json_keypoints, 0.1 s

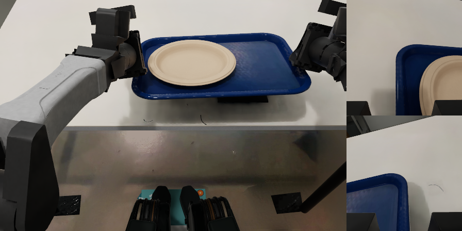R 604 -284 116, 88 6 -48, -6 -97 -22, 15. L 585 118 106, 80 -11 -59, -1 -98 18, 17. Camera 60 24 625, 59 0 -81, -1 -100 -1
{"right": {"points": [499.0, -291.2, 173.8, 605.1, -266.9, 120.3, 603.1, -301.4, 112.4]}, "left": {"points": [488.6, 131.7, 176.3, 584.6, 99.8, 109.0, 584.8, 136.4, 102.4]}}

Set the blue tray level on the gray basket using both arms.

{"right": {"points": [504.7, -336.3, 185.0, 616.5, -319.5, 143.4, 616.0, -339.0, 138.9]}, "left": {"points": [504.4, 86.4, 197.5, 610.3, 62.2, 145.4, 610.7, 81.7, 141.1]}}
